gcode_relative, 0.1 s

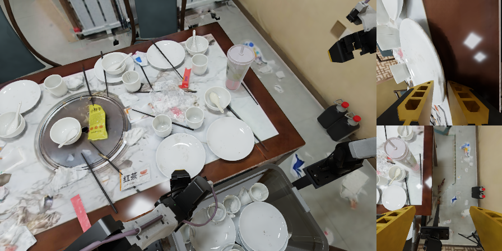R 270 -432 627, 49 1 -87, 1 -100 -1, 94. L 184 149 325, 66 -22 -71, -67 23 -70, 23. Camera -9 201 1100, 43 -18 -88, -39 -92 0

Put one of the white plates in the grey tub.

T2 G91 G1 X0.0 Y0.0 Z0.0 A0.0 B0.0 C0.0 S21.8
